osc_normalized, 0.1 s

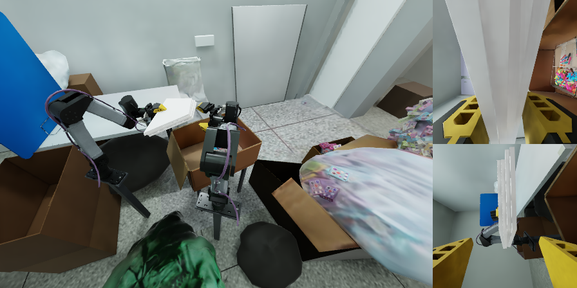R 315 -130 252, 22 97 -9, -2 -9 -100, 93. L 320 69 231, 16 -98 7, -1 -7 -100, 35. Camera -260 -366 715, 66 17 -74, 26 -97 1

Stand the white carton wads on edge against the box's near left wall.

[0.000, 0.000, 0.000, 0.000, 0.000, 0.000, -1.00, 0.002, 0.002, 0.003, 0.000, 0.000, 0.000, 0.56]
